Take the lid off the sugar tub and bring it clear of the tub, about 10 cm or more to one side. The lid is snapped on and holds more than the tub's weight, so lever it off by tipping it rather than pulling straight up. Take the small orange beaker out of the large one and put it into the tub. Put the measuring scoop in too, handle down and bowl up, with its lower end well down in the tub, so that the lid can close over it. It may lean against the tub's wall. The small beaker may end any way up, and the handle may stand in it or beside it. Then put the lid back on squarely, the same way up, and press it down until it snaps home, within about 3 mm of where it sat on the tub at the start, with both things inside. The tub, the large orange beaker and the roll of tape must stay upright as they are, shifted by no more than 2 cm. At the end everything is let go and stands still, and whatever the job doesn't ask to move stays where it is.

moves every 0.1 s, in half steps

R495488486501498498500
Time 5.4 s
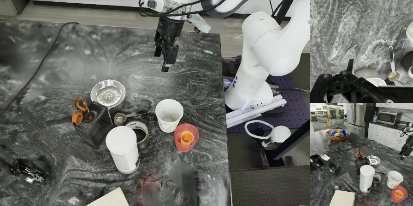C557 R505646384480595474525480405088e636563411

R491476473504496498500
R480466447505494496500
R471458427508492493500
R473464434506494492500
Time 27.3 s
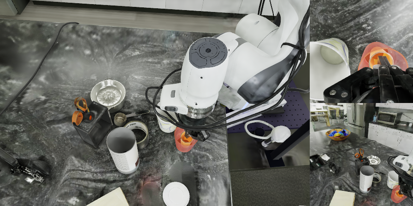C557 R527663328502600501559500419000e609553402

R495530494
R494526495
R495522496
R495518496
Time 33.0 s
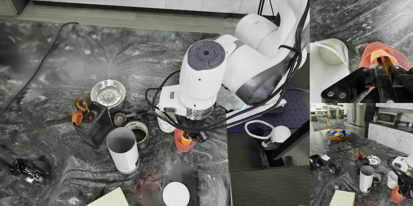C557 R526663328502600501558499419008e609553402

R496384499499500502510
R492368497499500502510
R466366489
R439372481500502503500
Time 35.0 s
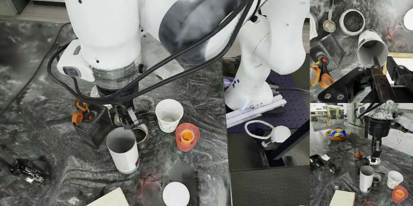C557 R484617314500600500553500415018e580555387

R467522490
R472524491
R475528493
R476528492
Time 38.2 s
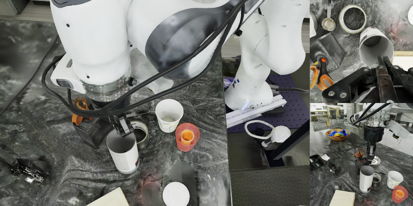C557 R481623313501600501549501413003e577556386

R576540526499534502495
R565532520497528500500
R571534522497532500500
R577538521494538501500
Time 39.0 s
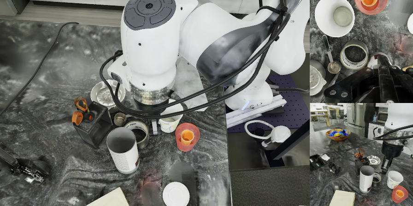C557 R501634320501600503511503401000e594553394

R592544525493552502500
R594546525493552502500
R571532517493536502500
R566530516492532501500
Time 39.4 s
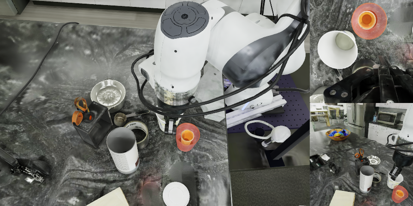C557 R512641324500600503488503401000e604553398

R559528512492528501500
R557528511493526500500
R551524509493520500500
R545520504493514500500
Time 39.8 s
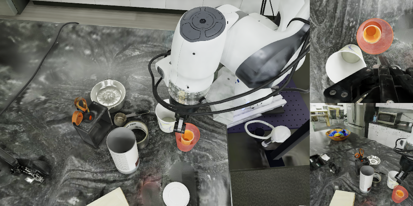C557 R519645327500600503476503403000e610553400

R537514501493510500500
R532510497493506500500
R526508495493504500500
R525506491491504498500
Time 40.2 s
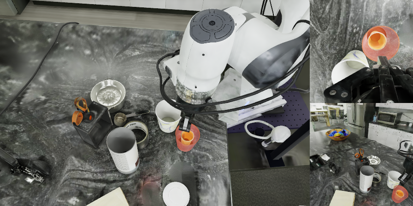C557 R523647329500600504473504404000e614554402

R525506491491502498500
R526506490491502498500
R524506488491502498500
R520504487493500500500
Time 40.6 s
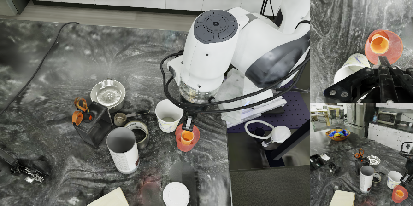C557 R525648330500600503473503404000e616555403

R515500487493500500500
R512498484493500500500
R509498485491500498500
R508498483491500498500
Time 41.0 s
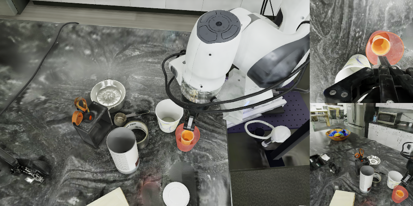C557 R526648330500600503473503404000e617555403

R508498483491500498500
R508498486494500498500
R506498492
R502498497
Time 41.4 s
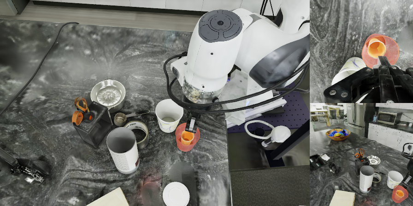C557 R527648328500600500473501404000e617555404

hold
hold
hold
hold
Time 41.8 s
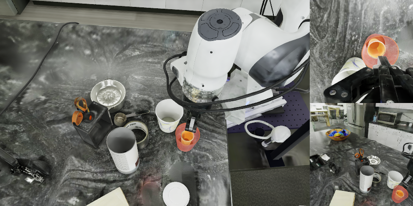C557 R527648328501600500472500404000e617555404

hold
hold
R499522502
R497544500
R497564500
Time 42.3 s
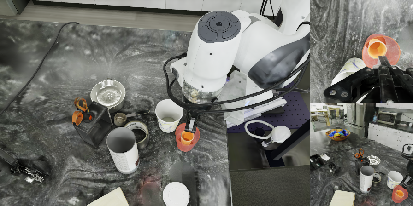C557 R527651329500600499472500404000e617555404

R498572499
R500570497
R499550494
R498540493
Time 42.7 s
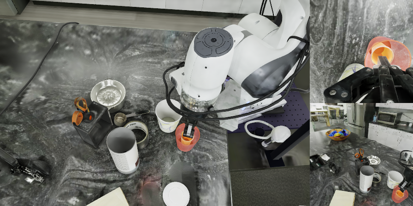C557 R527660330500600499472500404000e614554403

R499534492
R499532492
R500532490
R500528490
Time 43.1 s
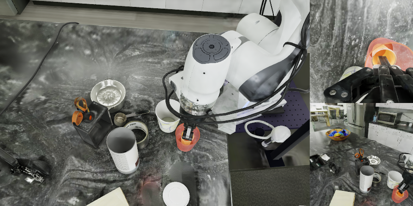C557 R526663330500600499472499404000e613554402

R499526492
R499524492
R499524492
R499520492
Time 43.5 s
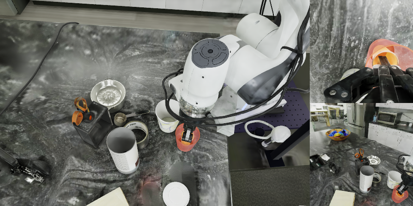C557 R526666330500600499472499404000e612554401

R499516492
R499512492
R499510492
R499508492
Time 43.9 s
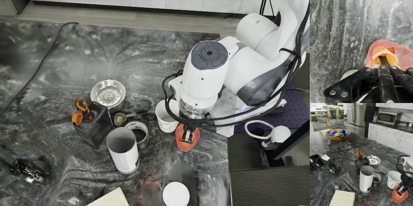C557 R526667329500600499473499404000e611554401

R500508493
R499506494
R498504496
R494500498
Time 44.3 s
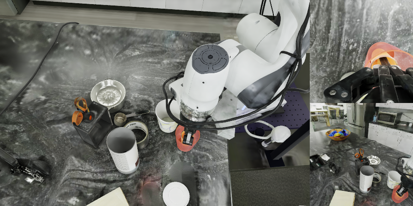C557 R527668329501600500473500404000e610553400

R493498500
R496496499
R497496498
R498496496
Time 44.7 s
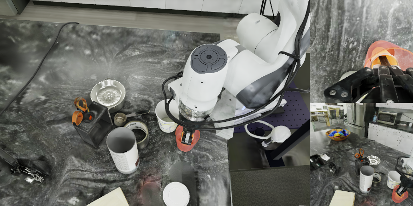C557 R526668329501600500473500404000e610553400

hold
hold
hold
hold
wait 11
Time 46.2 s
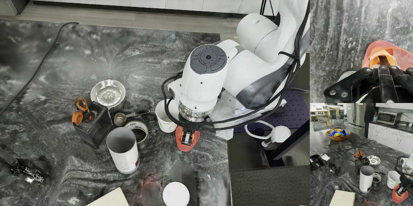C557 R526668328501600500473500404000e610553399

R502498501500500500518
R502498501500500500518
R502500501500500500515
R502500501500500500511
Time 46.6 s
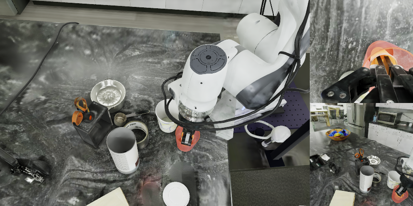C557 R526668328501600500473500404007e610553400

R502500501500500500511
R502500501500500500511
R502500501500500500511
R500500500500500500511
R500500500500500500511
R500500500500500500511
R500500500500500500511
R500500500500500500511
R500500500500500500511
R500500500500500500511
R500492500500500500511
R500484500500500500511
R500474500499500502511
R499466502499500502511
R500470503499500502511
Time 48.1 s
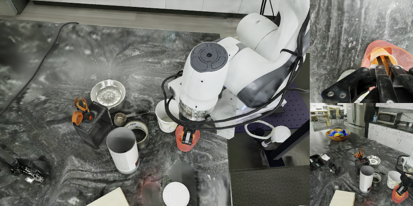C557 R526666328501600500473501404008e611554400

R499480504499500502511
R499488504499500502511
R499494504500500500511
R499496504500500500511
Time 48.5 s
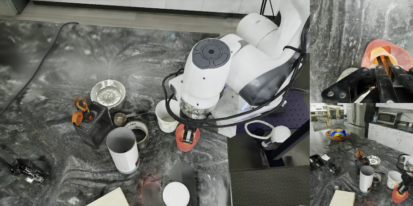C557 R527664328501600500473501404008e612554401

R498496503500500500511
R498496503499500502511
R498496503499500502511
R498498503500500500511
R499500502500500500511
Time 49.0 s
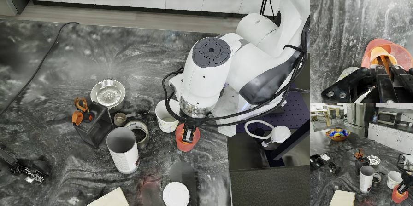C557 R526663328501600500473500404008e612554401

R499502502500500500511
R500502500500500500511
R500502500500500500511
R500484500500500500511
R500464500500500500511
R500434500500500500511
R498408499500500500511
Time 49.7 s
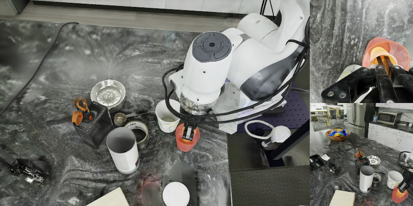C557 R526659329501600500472501404008e614554402

R488384493499498502511
R476370489499496502511
R446374481499482502511
R418382475500468500511
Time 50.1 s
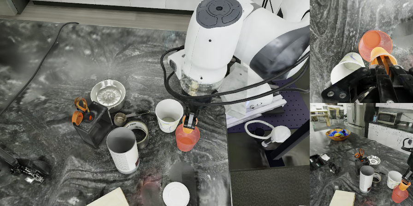C557 R524640327500600498476498403008e616555404

R398402469503456500511
R382422462504450498511
R383444458505450496511
R386458455506452495511
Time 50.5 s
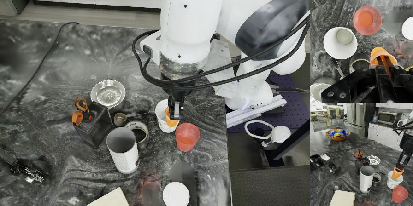C557 R511625324499600497498497400008e607553400

R402470460506460495511
R405472460505462496511
R402472460504462498511
R408474462506464499511
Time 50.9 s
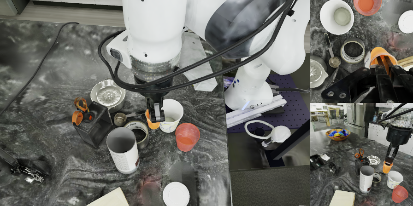C557 R499620320500600498516498401008e595553394

R407478464506468499511
R411486464504472498511
R417492467503476500511
R437498474503484500511
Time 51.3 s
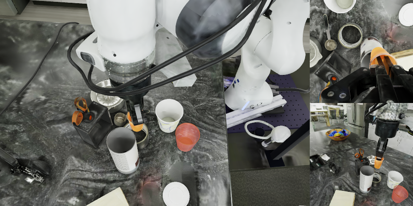C557 R489617316501600499528498404008e585554390

R444506477503488500511
R451512478504492501511
R455514480504494501511
R456514481504494501511
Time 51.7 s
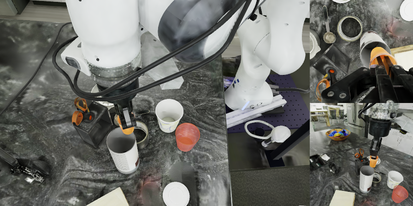C557 R484617314501600499530499405008e580555388

R462514484503494500511
R470518487503494500511
R474522488503496500511
R477524490504496501511
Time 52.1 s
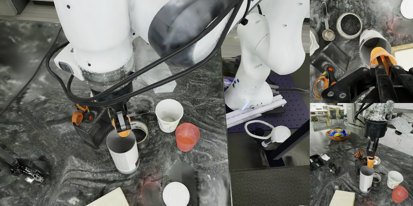C557 R482618313502600499531499405008e577556386

R480526490503496502511
R480520490503496502511
R481516488502496504511
R481514488502496504511
